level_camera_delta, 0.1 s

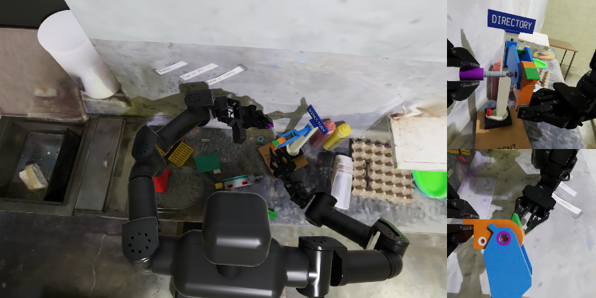R 221 1026 372, -43 1 90, 90 0 43, 8. L 196 964 464, 89 46 -5, -46 86 -22, 19. Camera 1284, 1 94 34, 100 -1 0

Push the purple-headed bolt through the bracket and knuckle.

R500500500500500500492 L500500500500500500481
